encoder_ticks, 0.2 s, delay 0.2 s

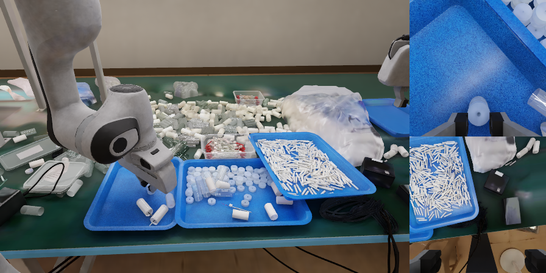R joints 1 -38 0 -159 0 120 46, 324 -391 302, -3 0 -100, 0 -100 0, 78. L joints -32 18 0 -160 -5 180 52, 321 211 36, 5 -3 -100, -56 -83 0, 20. Camera -168 14 498, 85 7 -52, 8 -100 0
2061,1616,2053,236,2050,3409,2571,78,1686,2248,2049,230,1994,4100,2639,20

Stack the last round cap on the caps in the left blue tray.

2061,1616,2053,236,2050,3409,2571,78,1683,2233,2052,223,1995,4089,2638,18
